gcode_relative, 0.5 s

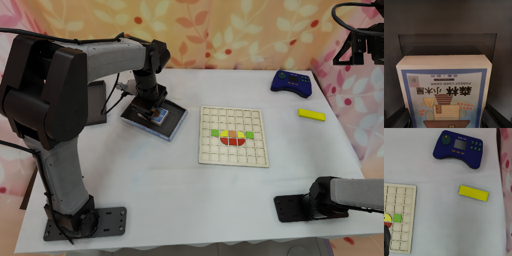R 270 -355 298, 46 0 -89, -1 -100 -1, 98. L 332 142 30, -2 1 -100, 87 -50 -2, 57. Camera -52 59 595, 48 -7 -87, -7 -100 4

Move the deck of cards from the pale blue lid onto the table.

T2 G91 G1 X0.4 Y-0.4 Z15.2 A-0.1 B0.1 C0.0 S48.8
